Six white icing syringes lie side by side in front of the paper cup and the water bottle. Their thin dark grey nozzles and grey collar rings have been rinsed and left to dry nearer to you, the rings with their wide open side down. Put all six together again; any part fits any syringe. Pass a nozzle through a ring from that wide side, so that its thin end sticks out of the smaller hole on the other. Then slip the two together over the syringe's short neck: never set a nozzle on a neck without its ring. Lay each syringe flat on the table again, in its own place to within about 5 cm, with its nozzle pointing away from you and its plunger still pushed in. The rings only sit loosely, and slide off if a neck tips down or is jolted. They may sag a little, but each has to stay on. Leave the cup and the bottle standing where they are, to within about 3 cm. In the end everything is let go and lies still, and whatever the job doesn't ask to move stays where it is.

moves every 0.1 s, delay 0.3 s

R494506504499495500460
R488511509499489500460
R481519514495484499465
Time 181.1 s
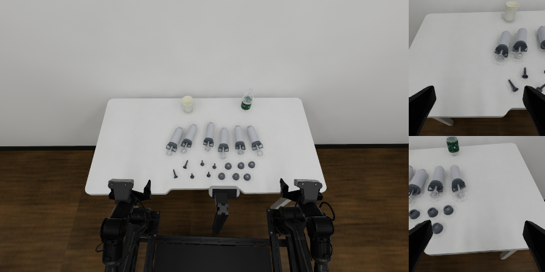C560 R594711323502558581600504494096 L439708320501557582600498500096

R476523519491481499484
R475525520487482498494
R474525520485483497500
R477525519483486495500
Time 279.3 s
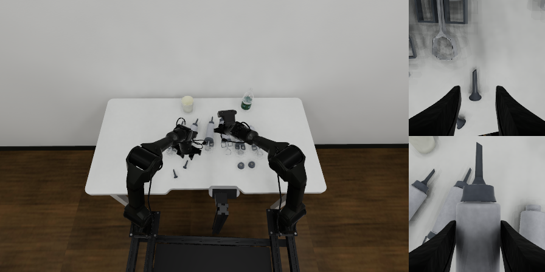C560 R530741404486582555599508514043 L484755367502600495596497474037

R507513501494510494490 L497502498
R506510500496508495490
R506510500496507495490
R506510500496508495490
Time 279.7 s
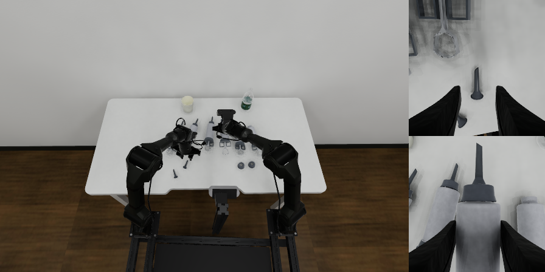C560 R530744406495585552600505502043 L483756366501600493597497474037

R506511500496509495490
R506509499497507495490
R506506498497504496490
R506504497498502497490
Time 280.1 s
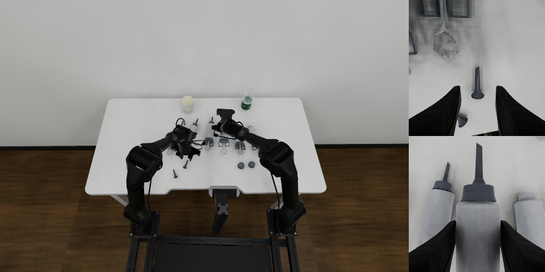C560 R531746407501587550600502494043 L483756366501600493597497474037

R505503497498501497490
R505504497498501497490
R505504497498501497490
R504503497
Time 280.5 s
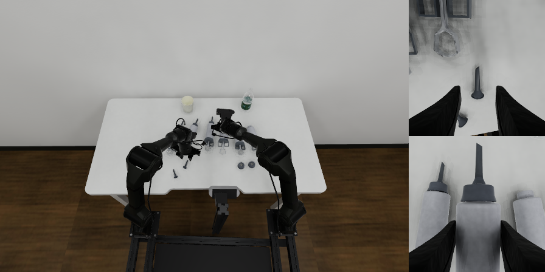C560 R531747407503587549600501492043 L483756366501600493597497474037

R503502498
hold
hold
hold
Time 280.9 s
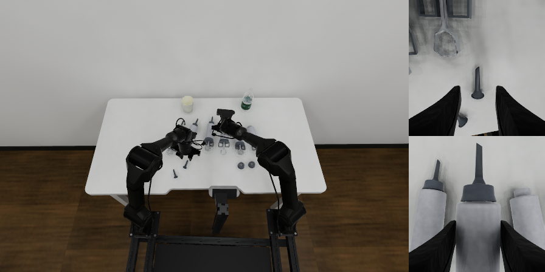C560 R532748406505588548600499491043 L483756366501600493597497474037

R500512500497500500490 L500510499496501502489
R500523500493500501490 L499520498492501505489
R500534500489500501490 L498527497490502506493
R501540500487500502490 L498528498491502505500
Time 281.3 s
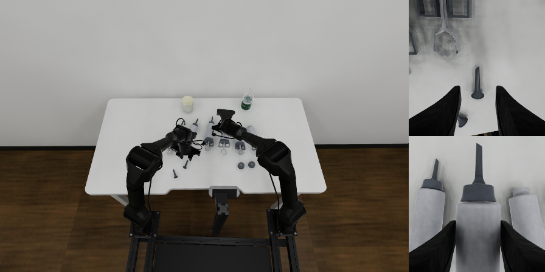C560 R532748406506588547600498491043 L483757366501600492597498474033

R503532501489501501490 L500522500495501503500
R504524501491501501490 L501515502
R503515501494501501490 L502507503
R502511501496501502490 L503502505
